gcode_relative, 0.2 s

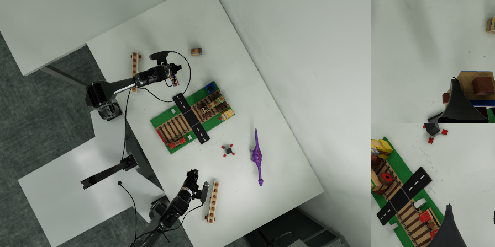R 241 -208 195, 46 18 -87, -53 -73 -43, 47. L 381 317 150, 28 22 -93, 93 -29 21, 31. Camera 294 -5 1331, 2 4 -100, 88 -47 0

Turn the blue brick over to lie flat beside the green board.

T1 G91 G1 X0.0 Y0.0 Z0.0 A0.0 B0.0 C0.0 S48.0
T2 G91 G1 X-3.8 Y-5.3 Z-7.1 A-7.0 B1.2 C3.7 S0.0
